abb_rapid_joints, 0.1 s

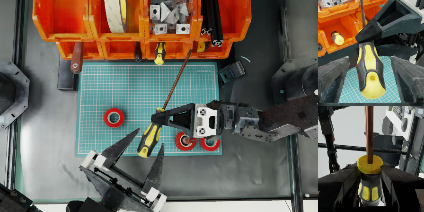R joints 26 -3 43 44 -49 51, -103 -16 265, 10 100 -1, 12 -3 -99, 20. L joints -43 28 -10 78 97 -109, -150 9 271, 84 -52 -17, -53 -85 -1, 49. Camera -146 -6 678, 16 -2 -99, -2 -100 2
T_ROB_R: MoveAbsJ [25.8,-3.2,43.0,44.3,-49.0,50.7], vmax, fine, tool0;
T_ROB_R: g_MoveTo 20.0;
T_ROB_L: MoveAbsJ [-42.5,27.8,-9.8,77.8,97.2,-109.1], vmax, fine, tool0;
T_ROB_L: g_MoveTo 48.7;

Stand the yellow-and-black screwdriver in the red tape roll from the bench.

T_ROB_R: MoveAbsJ [27.8,-7.3,50.0,42.9,-51.3,36.6], vmax, fine, tool0;
T_ROB_R: g_MoveTo 0.0;
T_ROB_L: g_MoveTo 49.9;
